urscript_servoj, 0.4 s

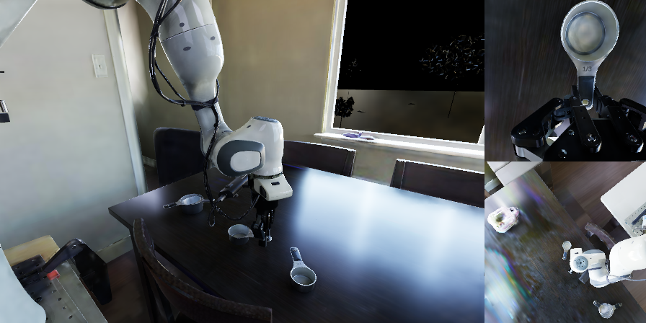R joints 1 39 -9 -124 22 163 48, 531 -102 45, 1 0 -100, 97 26 1, 23. Camera 69 -423 478, 71 62 -33, 65 -76 -1
servoj([0.0200, 0.6870, -0.1618, -2.1638, 0.3755, 2.8446, 0.8348])
rq_move(187)

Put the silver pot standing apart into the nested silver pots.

servoj([0.0431, 0.6594, -0.1841, -2.1889, 0.3636, 2.8242, 0.8445])
rq_move(255)
